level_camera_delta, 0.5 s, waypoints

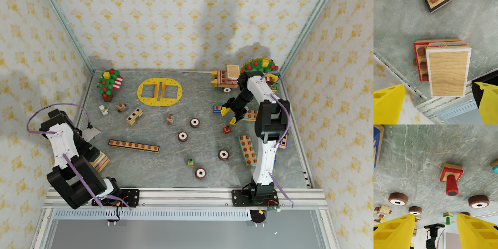R 209 862 525, -42 87 -27, 61 4 -79, 50. L -423 829 333, -1 100 3, 84 2 -54, 82. Camera 954, 1 87 49, 100 -1 0

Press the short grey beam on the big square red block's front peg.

R500500500500500500499 L543495556530501475501
